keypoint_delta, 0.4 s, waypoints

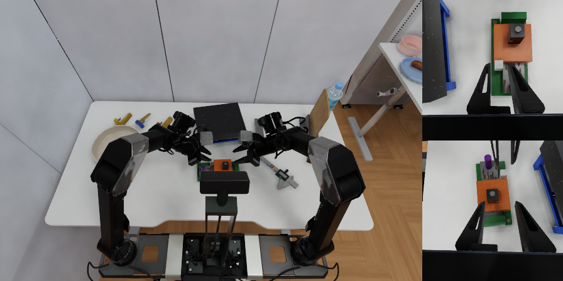R 101 739 425, -76 64 4, 5 0 100, 44. L -2 768 440, 70 71 5, 6 1 -100, 26. Camera 853, 1 83 56, 100 -1 0

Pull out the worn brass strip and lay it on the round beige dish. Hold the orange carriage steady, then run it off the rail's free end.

R480517501505499477492499486 L500500500500500505500500496
